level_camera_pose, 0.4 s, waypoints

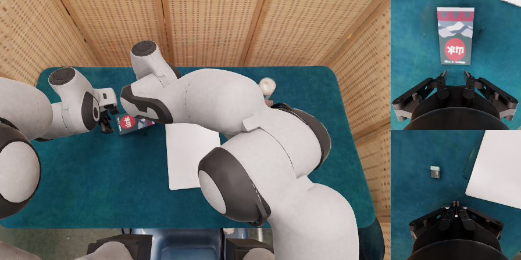R -152 792 417, -4 100 -3, 36 -1 -93, 1. L -346 810 351, 2 100 1, 36 0 -93, 47. Camera 860, 0 93 37, 100 0 0
R462698354496600497536499407001 L414703338502600501536500407047

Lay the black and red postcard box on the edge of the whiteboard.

R461703356497600499535500406000 L414703338502600501535500406047
